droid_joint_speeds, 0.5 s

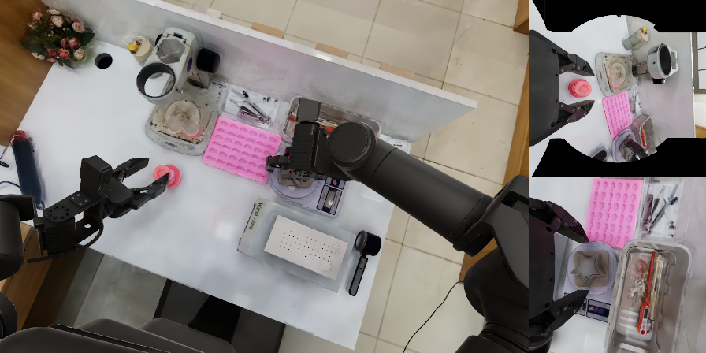R joints -86 -33 111 -94 -154 31 -60, 392 -89 43, 0 0 -100, 17 -98 0, 107. L joints 68 58 22 -152 59 29 29, 272 244 106, 68 -18 -71, -26 -97 0, 62. Camera 239 -54 780, 16 6 -99, 33 -94 0

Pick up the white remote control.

[-0.01, -0.04, -0.08, -0.05, -0.05, 0.03, -0.09, 0.02, 0.00, 0.00, 0.00, 0.00, 0.00, 0.00, 0.00, 0.43]
